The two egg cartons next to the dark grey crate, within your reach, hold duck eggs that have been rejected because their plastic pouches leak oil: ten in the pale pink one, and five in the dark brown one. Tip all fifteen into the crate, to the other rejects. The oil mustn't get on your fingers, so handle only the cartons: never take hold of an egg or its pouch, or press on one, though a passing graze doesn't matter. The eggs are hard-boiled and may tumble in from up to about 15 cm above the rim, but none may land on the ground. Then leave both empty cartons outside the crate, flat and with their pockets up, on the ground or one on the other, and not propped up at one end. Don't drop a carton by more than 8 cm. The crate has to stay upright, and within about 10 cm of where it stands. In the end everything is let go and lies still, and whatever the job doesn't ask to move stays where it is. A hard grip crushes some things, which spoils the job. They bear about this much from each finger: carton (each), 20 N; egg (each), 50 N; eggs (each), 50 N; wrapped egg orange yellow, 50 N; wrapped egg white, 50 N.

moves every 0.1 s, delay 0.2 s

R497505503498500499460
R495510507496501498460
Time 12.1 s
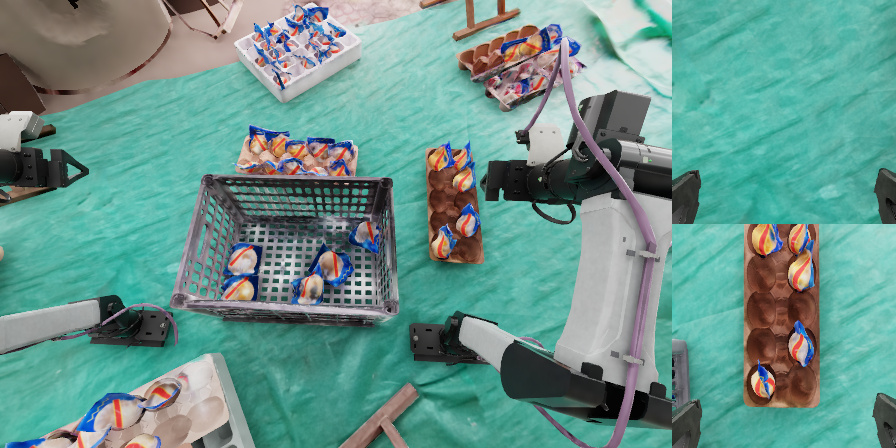C567 R578623320500589546600502495090 L356622329502588548600499497090

R490521514493502497460
R486529519490503496477
R485534524489504495487
R486533527490505494500
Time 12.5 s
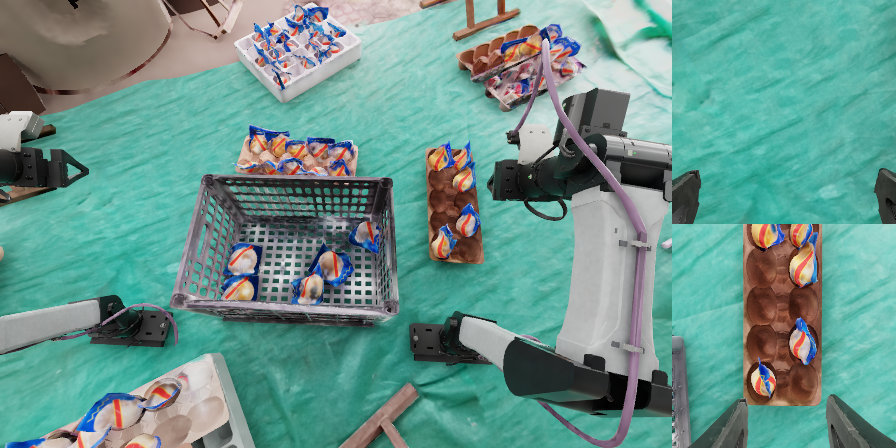C567 R575627321502591541600500496035 L356622329502588548600499497090

R489530525492506494500
R488529525492506493500
R488529525492507493500
R487529526492506493500
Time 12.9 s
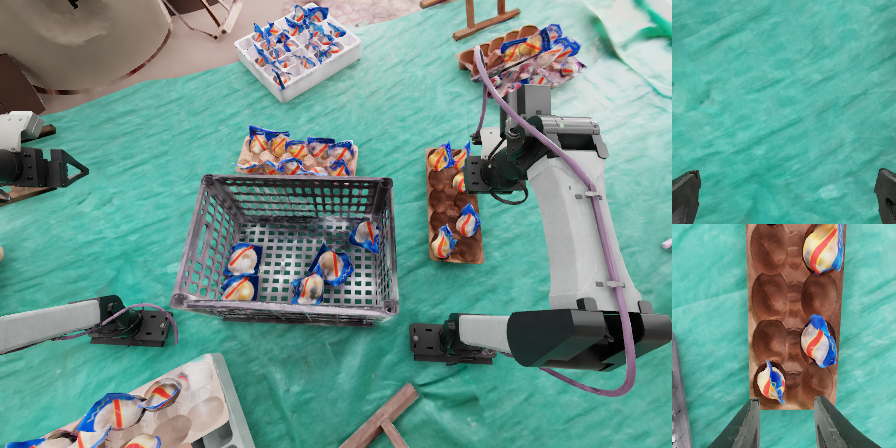C567 R570637327505596529600496496028 L356622329502588548600499497090

R486527528492506493500
R486524529493506493500
R486523527493505493500
R486525522492505493500
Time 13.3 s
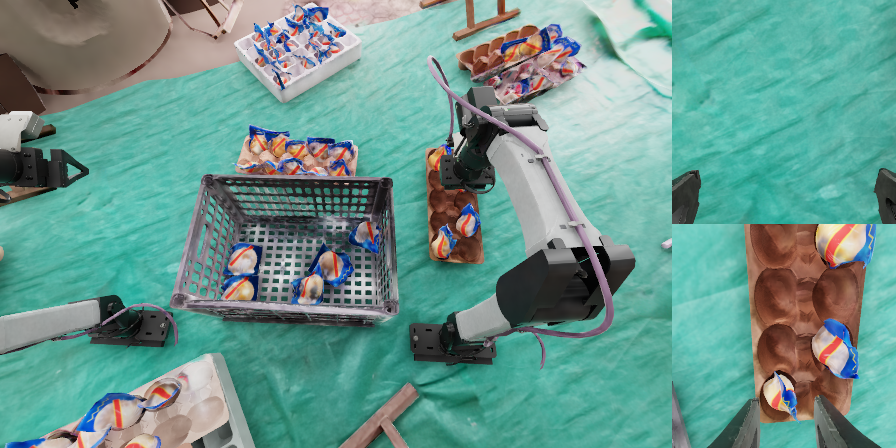C567 R564651335512598514599488494028 L356622329502588548600499497090

R488523518491505493500
R490520514492504494500
R494512508495503495500
R497510503496503496500
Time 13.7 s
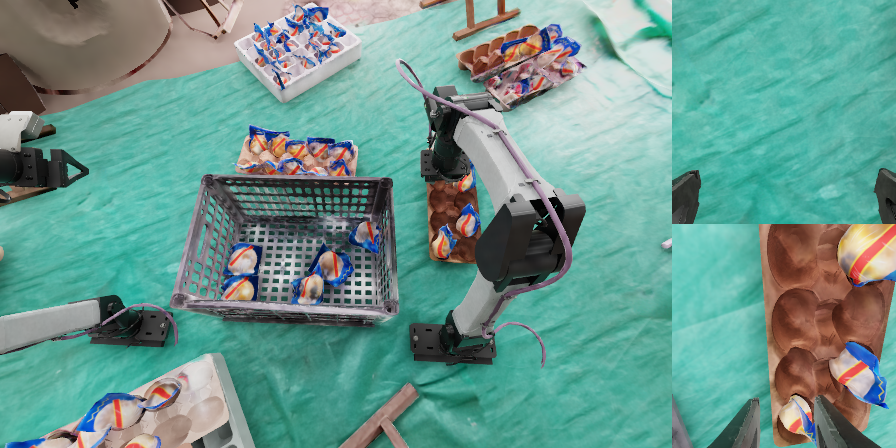C567 R559660343518598504598482493028 L356622329502588548600499497090

R499509503496502496500
R498511505496501496500
R498512504496501496500
R498510502497501497500
